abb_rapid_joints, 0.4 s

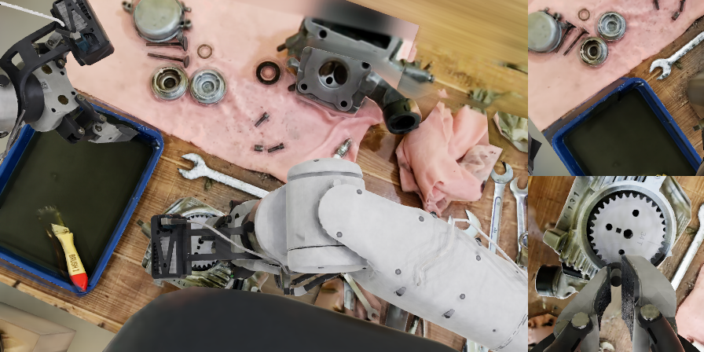R joints -32 -68 11 -106 -33 -28 70, 251 87 156, -15 46 -88, 95 30 0, 7. L joints 94 -29 -90 -121 30 -19 -50, 391 257 233, 48 -48 -73, -70 -71 0, 120. Camera 184 11 1044, 18 5 -98, 26 -97 0
T_ROB_R: MoveAbsJ [-31.6,-68.3,11.5,-105.8,-33.3,-28.0,70.0], vmax, fine, tool0;
T_ROB_R: g_MoveTo 6.6;
T_ROB_L: MoveAbsJ [93.8,-29.3,-90.2,-120.5,29.5,-19.2,-49.5], vmax, fine, tool0;
T_ROB_L: g_MoveTo 120.2;

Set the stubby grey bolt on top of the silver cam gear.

T_ROB_R: MoveAbsJ [-30.0,-72.6,8.2,-100.5,-34.8,-27.0,66.9], vmax, fine, tool0;
T_ROB_R: g_MoveTo 0.0;
